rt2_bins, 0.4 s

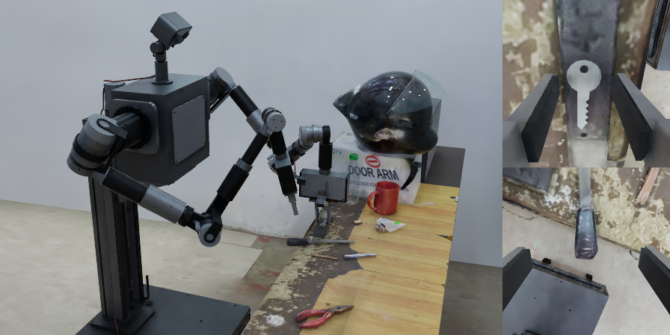R 520 -38 131, 24 10 -97, 37 -93 -1, 61. L 580 93 39, 0 1 -100, -100 -3 0, 30. Base. Camera 981 -1624 857, -33 88 -34, 94 35 0

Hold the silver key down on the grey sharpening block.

0 131 130 115 127 127 128 117 128 128 128 128 128 128 255 128 128 128
